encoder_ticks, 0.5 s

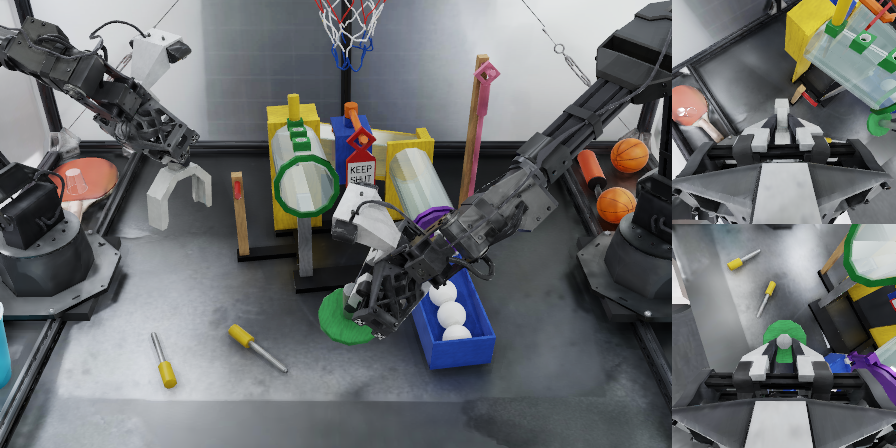R joints 34 18 11 -49 55 76, -153 -7 117, 37 54 -76, 92 -33 21, 22. L joints -21 -38 46 35 75 -84, 45 247 210, 47 -32 -82, -56 -83 1, 16. Camera -830 7 729, 81 1 -59, 1 -100 0
2436,2251,2170,1491,2679,2915,22,1806,1617,2575,2449,2905,1094,16

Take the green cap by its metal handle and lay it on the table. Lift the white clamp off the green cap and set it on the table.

2423,2242,2213,1537,2601,3015,0,1782,1652,2745,2578,2826,858,0
